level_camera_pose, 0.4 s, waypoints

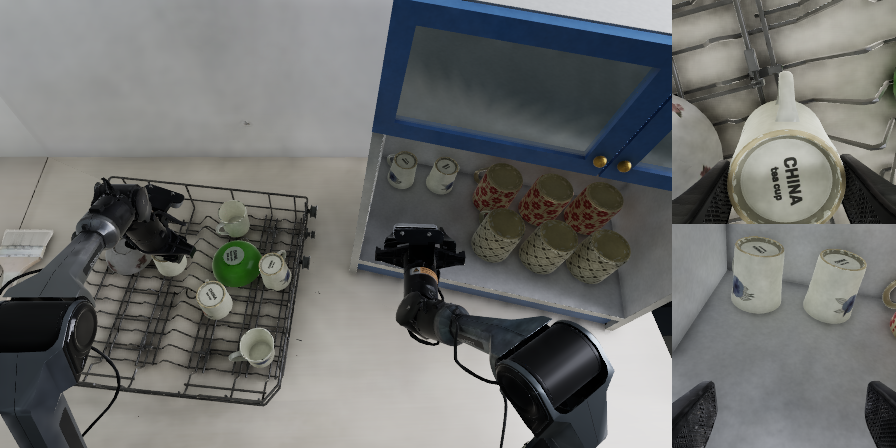R 199 736 431, 15 38 91, 98 -14 -11, 81. L -316 796 409, -1 99 12, 95 5 -30, 58. Camera 871, 4 85 52, 100 -4 0
R550684358515538591598486489081 L421699352499599512595505470058

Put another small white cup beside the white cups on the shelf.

R542681343505541591597478504082 L424681352499597523596508472041
